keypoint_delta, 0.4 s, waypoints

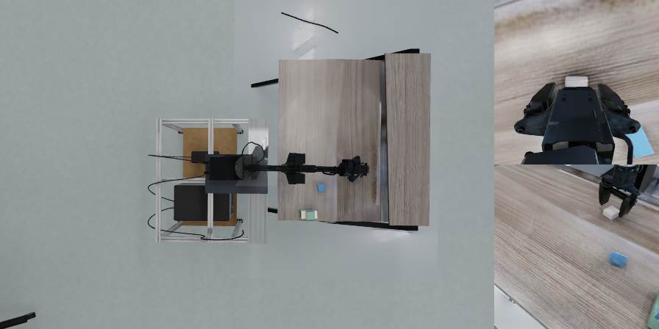R 350 1947 -22, 1 100 0, -25 0 -97, 50. Camera 1978, -3 100 0, 100 3 0

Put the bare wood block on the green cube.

R501514500494501504492499496
